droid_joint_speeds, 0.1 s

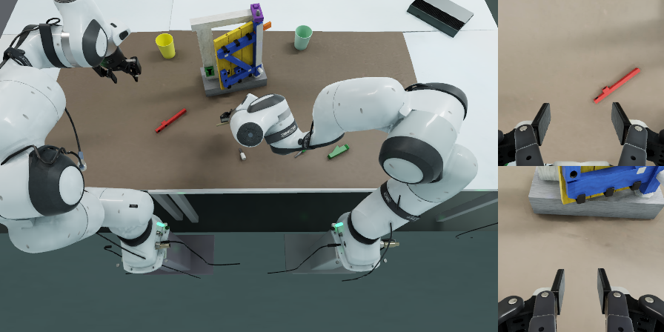R joints 30 1 23 -134 -77 150 104, 400 45 118, 71 14 -69, 24 -97 5, 35. L joints -8 -25 5 -134 2 117 -5, 451 425 234, 11 1 -99, 8 -100 0, 69. Camera -226 3 1034, 40 0 -92, -1 -100 0

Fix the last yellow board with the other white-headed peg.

[0.08, -0.22, 0.04, -0.31, 0.44, 0.11, -0.27, 0.60, 0.00, 0.00, 0.00, 0.00, 0.00, 0.00, 0.00, 0.21]
